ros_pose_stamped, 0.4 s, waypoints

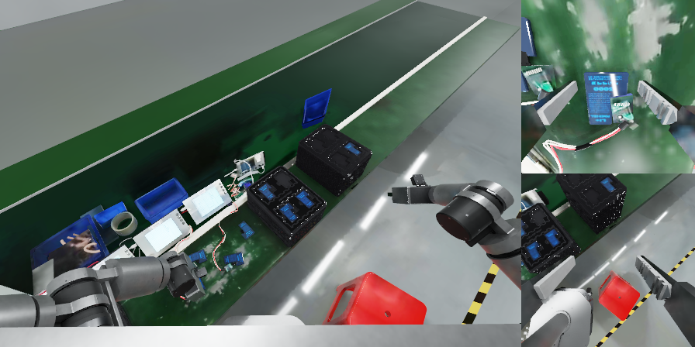R 504 -431 369, 57 0 -82, 1 -100 2, 68. L 342 237 22, 5 -8 -99, -86 -51 0, 67. Base. Camera 83 -1 1000, 63 0 -78, 0 -100 -1
right_pose: {position: {x: 0.5037, y: -0.4306, z: 0.3693}, orientation: {x: 0.955, y: 0.009, z: 0.298, w: 0.005}}
right_gripper: {position: 0.0676}
left_pose: {position: {x: 0.3416, y: 0.2367, z: 0.0223}, orientation: {x: 0.868, y: -0.494, z: 0.045, w: 0.023}}
left_gripper: {position: 0.0666}
base: {forward: 0.0000, left: 0.0000, turn_left: 0.000}

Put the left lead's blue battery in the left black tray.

right_pose: {position: {x: 0.5008, y: -0.4305, z: 0.3651}, orientation: {x: 0.957, y: 0.009, z: 0.291, w: 0.005}}
right_gripper: {position: 0.0671}
left_pose: {position: {x: 0.3431, y: 0.2351, z: 0.0152}, orientation: {x: 0.867, y: -0.495, z: 0.045, w: 0.023}}
left_gripper: {position: 0.0663}
